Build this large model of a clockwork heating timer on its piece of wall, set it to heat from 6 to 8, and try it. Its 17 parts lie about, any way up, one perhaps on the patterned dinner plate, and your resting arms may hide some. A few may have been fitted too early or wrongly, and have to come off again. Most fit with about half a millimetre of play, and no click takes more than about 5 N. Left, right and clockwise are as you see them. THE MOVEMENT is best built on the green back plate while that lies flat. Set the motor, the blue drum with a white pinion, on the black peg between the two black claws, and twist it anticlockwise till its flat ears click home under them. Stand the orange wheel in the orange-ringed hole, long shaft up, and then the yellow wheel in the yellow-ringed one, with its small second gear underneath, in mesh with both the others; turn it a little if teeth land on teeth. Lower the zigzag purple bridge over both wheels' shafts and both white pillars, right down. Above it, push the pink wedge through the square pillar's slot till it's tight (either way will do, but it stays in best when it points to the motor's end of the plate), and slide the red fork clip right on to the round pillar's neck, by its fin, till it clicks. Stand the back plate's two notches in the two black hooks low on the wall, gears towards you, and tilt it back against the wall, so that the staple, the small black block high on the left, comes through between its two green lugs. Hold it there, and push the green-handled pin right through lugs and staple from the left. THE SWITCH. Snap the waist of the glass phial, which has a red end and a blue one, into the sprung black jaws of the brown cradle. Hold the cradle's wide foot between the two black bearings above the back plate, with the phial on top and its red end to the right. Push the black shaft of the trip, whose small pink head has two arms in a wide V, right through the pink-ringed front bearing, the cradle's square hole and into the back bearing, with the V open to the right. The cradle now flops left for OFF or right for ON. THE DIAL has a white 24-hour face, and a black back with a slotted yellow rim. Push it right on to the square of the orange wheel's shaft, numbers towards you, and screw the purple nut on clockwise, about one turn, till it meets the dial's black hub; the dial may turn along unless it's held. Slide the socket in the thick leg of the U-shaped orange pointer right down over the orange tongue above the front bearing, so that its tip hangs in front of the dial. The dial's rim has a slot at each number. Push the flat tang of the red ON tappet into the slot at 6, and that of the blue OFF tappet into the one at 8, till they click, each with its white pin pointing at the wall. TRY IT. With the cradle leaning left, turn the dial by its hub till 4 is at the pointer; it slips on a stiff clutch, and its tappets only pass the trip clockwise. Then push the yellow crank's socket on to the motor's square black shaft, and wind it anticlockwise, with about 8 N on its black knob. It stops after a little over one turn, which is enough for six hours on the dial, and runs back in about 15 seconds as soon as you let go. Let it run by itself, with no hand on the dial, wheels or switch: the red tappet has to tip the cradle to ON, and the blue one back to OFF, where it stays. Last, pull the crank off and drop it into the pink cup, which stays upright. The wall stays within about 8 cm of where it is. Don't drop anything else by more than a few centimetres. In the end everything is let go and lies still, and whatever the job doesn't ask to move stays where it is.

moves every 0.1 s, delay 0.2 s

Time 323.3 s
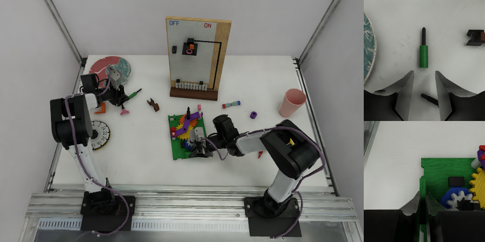C560 R507731345410542488487501599008 L436730421564548560569499428034

L504505509499496501500
L500503510500495501500
L498502510500495501500
L499504510499495501500
L500505509499495501500
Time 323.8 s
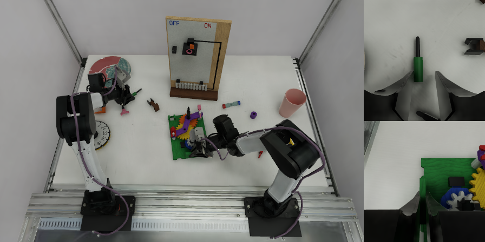C560 R507731345410542488487501599008 L441733424566547559567499426034

L500506509499495502500
L499505507499495502500
L496503506499495502500
L494501505499495501500
L493500504499496501500
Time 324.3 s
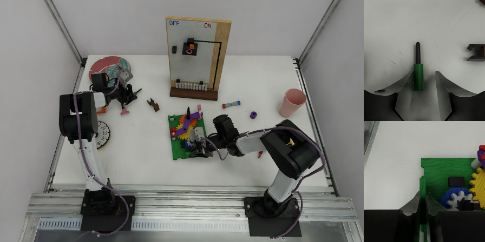C560 R507731345410542488487501599008 L444734426565548559567499426034

L494501504499496501500
L494502503499496501500
L494503502499496501500
L495502501499497501500
L496501501
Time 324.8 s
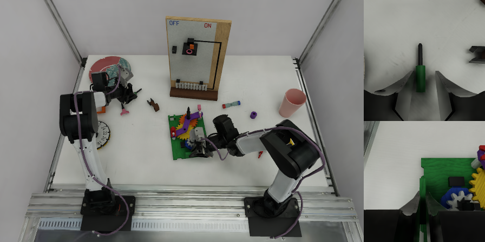C560 R507731345410542488487501599008 L443734426564548560568499427034

L498501500
hold
hold
hold
L499500499500500500466
